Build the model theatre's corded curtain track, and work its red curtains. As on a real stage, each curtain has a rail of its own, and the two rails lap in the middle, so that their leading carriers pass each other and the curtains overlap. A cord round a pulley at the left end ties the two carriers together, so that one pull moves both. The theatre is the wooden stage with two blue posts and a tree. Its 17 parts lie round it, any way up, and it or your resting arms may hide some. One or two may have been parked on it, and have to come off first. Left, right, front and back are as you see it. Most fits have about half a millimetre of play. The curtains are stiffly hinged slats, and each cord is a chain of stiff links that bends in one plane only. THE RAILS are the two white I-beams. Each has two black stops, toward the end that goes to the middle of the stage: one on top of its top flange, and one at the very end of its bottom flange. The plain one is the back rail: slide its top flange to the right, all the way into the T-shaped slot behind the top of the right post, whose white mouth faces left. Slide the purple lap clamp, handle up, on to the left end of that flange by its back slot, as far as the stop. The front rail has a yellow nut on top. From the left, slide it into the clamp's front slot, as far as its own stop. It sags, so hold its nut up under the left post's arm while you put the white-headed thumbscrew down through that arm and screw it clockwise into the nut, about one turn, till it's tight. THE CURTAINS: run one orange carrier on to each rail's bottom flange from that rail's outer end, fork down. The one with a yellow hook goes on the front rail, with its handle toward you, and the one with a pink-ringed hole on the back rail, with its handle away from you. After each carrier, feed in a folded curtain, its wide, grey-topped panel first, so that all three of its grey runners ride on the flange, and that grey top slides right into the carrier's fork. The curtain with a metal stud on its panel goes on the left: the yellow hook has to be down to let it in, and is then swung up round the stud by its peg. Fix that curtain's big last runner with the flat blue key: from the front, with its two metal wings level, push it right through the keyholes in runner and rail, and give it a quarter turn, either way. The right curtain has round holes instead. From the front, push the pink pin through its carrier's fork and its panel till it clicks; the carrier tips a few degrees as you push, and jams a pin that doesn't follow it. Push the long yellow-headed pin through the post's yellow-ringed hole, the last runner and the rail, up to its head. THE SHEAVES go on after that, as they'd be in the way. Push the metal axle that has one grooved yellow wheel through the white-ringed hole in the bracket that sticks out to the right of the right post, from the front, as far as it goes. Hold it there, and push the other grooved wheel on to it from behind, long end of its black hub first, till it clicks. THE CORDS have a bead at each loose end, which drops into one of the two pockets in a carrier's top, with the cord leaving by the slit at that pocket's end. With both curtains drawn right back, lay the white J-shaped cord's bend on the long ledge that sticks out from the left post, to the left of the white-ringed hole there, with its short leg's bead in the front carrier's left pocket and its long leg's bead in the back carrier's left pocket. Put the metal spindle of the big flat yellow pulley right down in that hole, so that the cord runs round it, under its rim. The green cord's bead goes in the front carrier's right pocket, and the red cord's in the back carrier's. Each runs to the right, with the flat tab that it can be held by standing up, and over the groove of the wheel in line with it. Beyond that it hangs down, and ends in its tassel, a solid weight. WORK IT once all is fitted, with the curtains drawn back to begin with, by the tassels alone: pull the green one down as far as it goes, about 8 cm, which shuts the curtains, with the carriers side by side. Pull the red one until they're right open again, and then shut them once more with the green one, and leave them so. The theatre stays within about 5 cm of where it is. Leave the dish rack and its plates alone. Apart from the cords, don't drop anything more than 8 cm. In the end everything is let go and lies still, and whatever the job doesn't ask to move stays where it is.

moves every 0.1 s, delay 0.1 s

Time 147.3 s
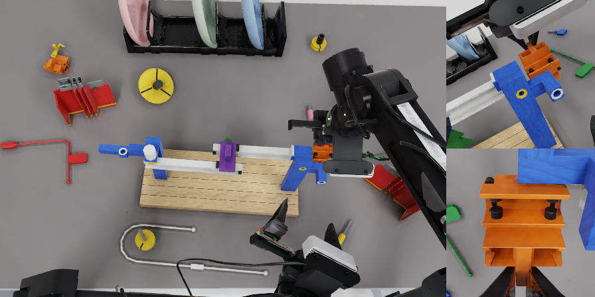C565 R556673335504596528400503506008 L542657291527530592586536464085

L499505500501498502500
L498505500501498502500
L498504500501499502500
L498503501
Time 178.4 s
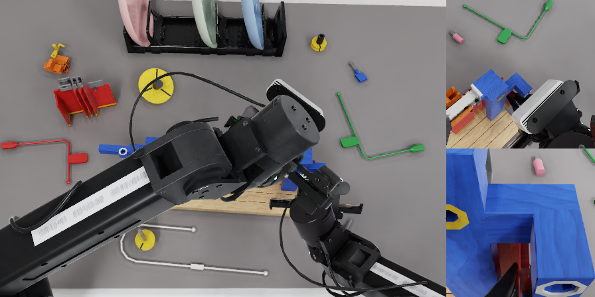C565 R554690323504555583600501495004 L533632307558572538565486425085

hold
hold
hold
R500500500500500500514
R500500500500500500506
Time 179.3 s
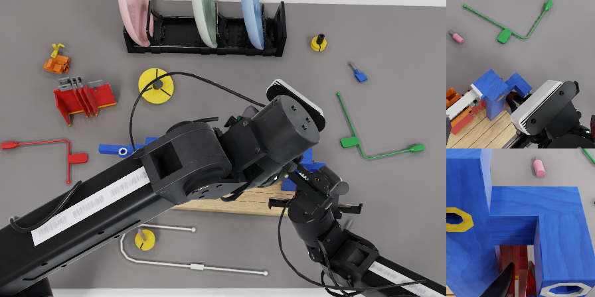C565 R554690323504555583600501494008 L533632307558572538565486425085

hold
R500499496 L487495504500499499500
R499496492 L473491509500498498500
R501496490 L466486512501498497500
R503498493 L478490508501499497500
R504498493498502499500 L479493504501499498500
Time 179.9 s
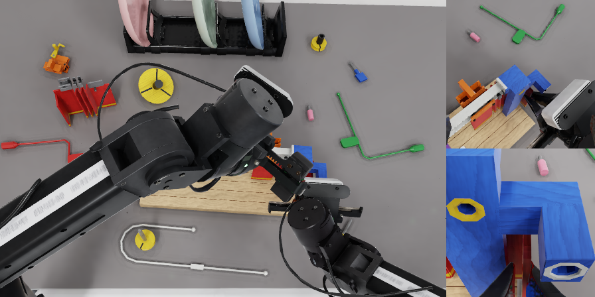C565 R553689320503555583600502496008 L524628310559571540567485428085

R504498491497502499500 L473493504500499497500
R505498489497502499500 L465489507501498496500
R505500492498502499500 L478491505502499497500
R508502492496503499500 L479495501502500498500
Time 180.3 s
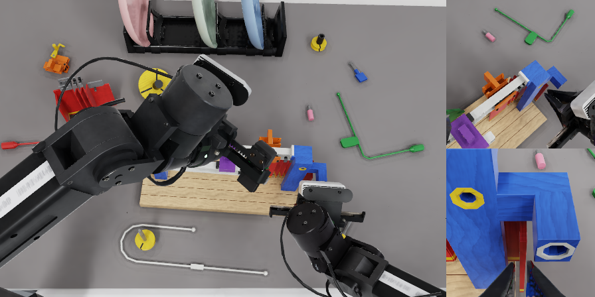C565 R553688317503557582600502495008 L513625312560568542569483430085

R509502491494504500500 L472497500501500497500
R510504490492504500500 L463493501502498496500
R507504492494503500500 L477492501502499497500
R508507493492503500506 L478496498502500497500
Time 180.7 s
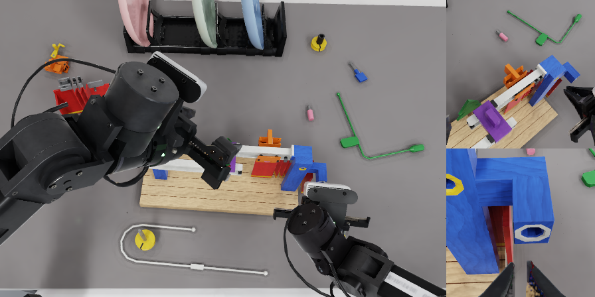C565 R555688315506563578600502491008 L501623313561565544570481431085

R511509494490504501506 L471500496502499497500
R513512494489505501500 L463497494504498496500
R509509495492504500500 L478495496504500497500
R509508494492504501500 L479500494503500498500
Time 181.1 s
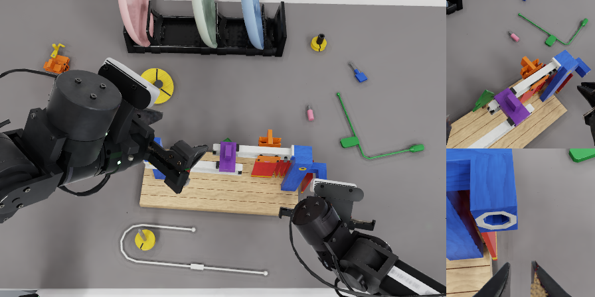C565 R559691313509571570599502486013 L490623311563562548571480432085

R510508493491505502500 L473504492503499497500
R512510491489506502500 L465503489504498496500
R508507493492504501500 L479499493504499497500
R508506492492504501507 L481504490505500497500
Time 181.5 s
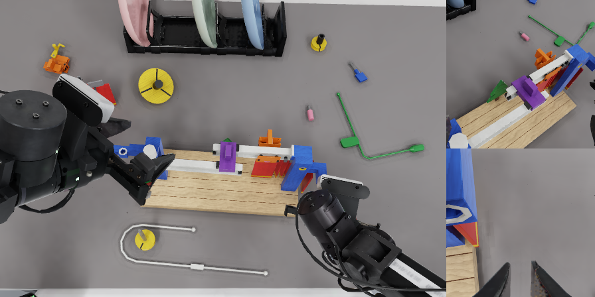C565 R562694311511578562598503479013 L479624308563558552572480434085

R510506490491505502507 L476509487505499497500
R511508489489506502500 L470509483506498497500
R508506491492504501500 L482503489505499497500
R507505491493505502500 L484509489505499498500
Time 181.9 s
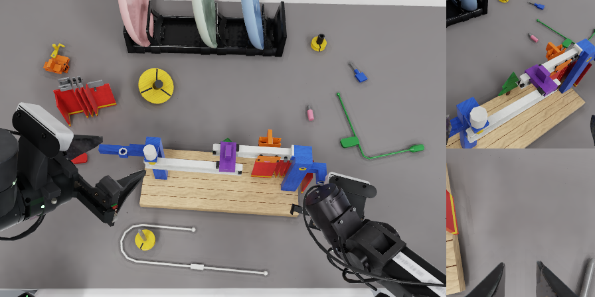C565 R565696308512584553596504473020 L469628303564552557574481435085

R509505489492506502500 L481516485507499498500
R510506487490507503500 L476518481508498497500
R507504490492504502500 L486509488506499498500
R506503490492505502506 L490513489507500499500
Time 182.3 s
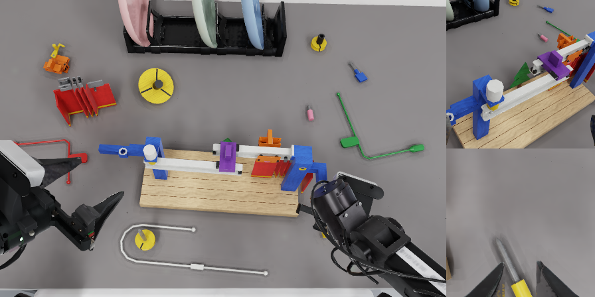C565 R568697305512589544594504466020 L461635297563547562576483437085

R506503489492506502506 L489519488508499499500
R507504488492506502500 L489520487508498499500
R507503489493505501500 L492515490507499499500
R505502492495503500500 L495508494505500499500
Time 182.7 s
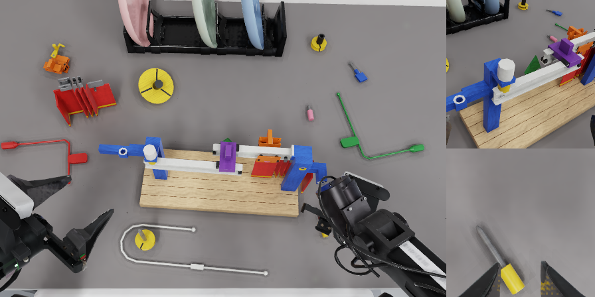C565 R569698302511593536591504459025 L457643293561541568577487438085

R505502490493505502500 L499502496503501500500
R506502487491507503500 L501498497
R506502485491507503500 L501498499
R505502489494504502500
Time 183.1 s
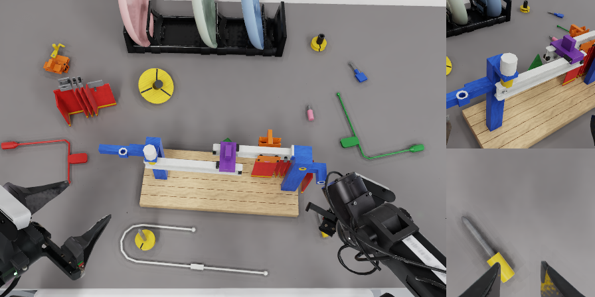C565 R571699300510595528588504453025 L456644292561539569577489438085

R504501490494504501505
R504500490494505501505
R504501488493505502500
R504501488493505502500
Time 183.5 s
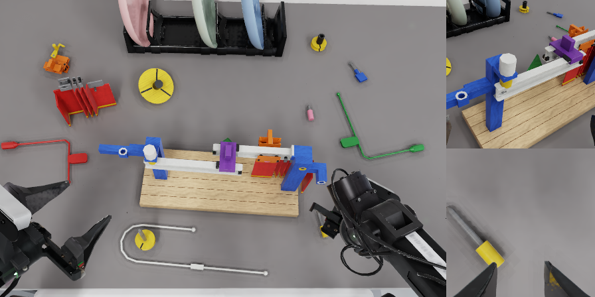C565 R572699297509597521585504448029 L456644292561539569577489437085

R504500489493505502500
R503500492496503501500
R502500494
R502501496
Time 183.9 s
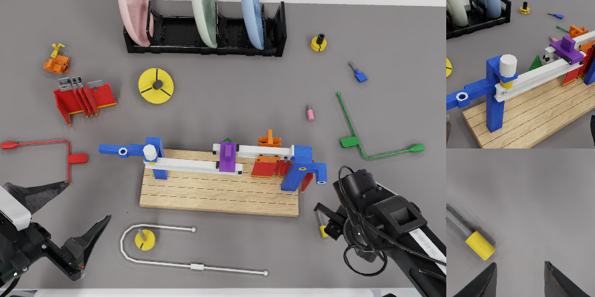C565 R572699295507598516582504444029 L456644292561538569577490437085

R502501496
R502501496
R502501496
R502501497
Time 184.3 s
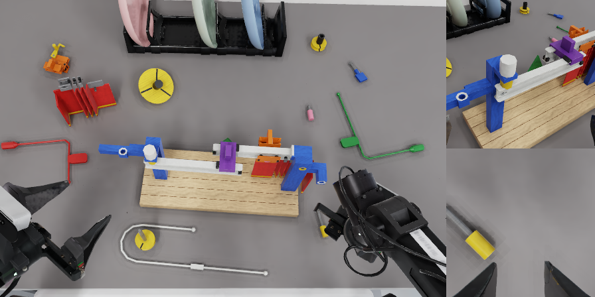C565 R572699294507598516582503443029 L456644292561538569577489437085

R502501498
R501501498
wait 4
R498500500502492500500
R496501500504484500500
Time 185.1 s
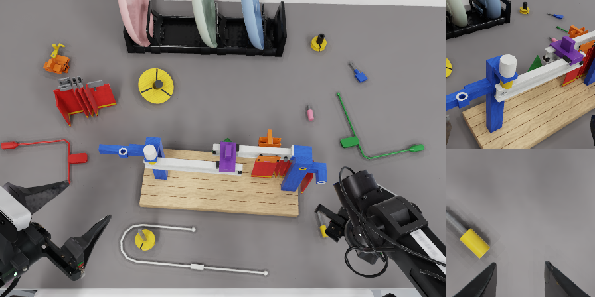C565 R573699293507599515583503444029 L456644292561538569577489437085

R495501502506479500500
R494500503507478500500
R493500503507478500500
R493500503507478500500
